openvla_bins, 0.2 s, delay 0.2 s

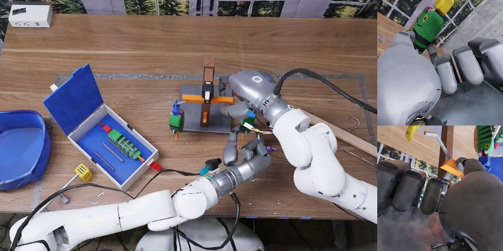R 81 -62 996, -29 25 92, -5 96 -27, 10, tips -67 -152 222, -66 -169 224, -35 -148 128, -15 -150 123, 1 -156 118. L 156 4 1087, 2 -96 28, 100 2 -1, 27, tips -57 152 220, -57 188 220, -27 155 120, -5 155 118, 13 161 109. Camera 1195, 0 -40 -92

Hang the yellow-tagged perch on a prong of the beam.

128 128 128 128 128 128 0 128 128 128 128 128 128 128 128 128 128 128 128 128 128 128 123 127 128 128 128 128 0 128 128 128 128 128 128 128 128 128 128 128 128 128 128 128
